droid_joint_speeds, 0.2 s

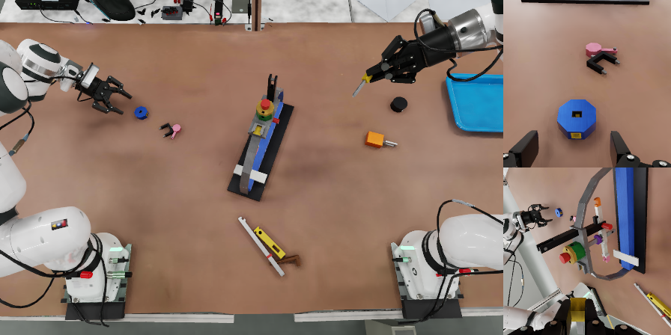R joints -2 -20 5 -134 60 100 3, 405 -277 418, -10 83 -55, -36 -55 -75, 16. L joints 18 47 -3 -95 -40 102 147, 559 517 48, -24 -76 -61, -96 30 0, 70. Camera -88 36 1046, 36 0 -93, -1 -100 0

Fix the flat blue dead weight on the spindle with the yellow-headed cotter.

[0.00, 0.00, 0.00, 0.00, 0.00, 0.00, 0.00, 1.00, -0.04, 0.00, -0.02, -0.07, -0.05, 0.08, 0.00, 0.20]
